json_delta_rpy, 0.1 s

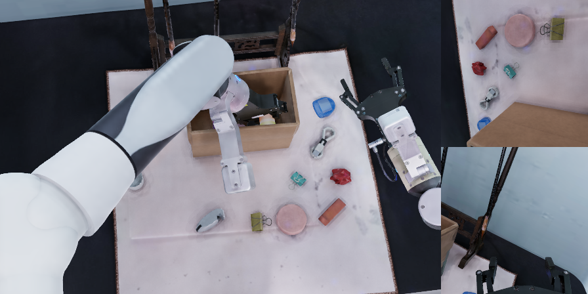R 604 -225 147, 95 31 -3, 30 -88 38, 69. L 560 -49 98, 12 -45 -88, -3 89 -46, 27. Camera 170 48 999, 35 -1 -94, -4 -100 0

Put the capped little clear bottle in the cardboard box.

{"left": {"position": {"x": -0.9, "y": 0.0, "z": -9.2}, "grip": 0.00}}
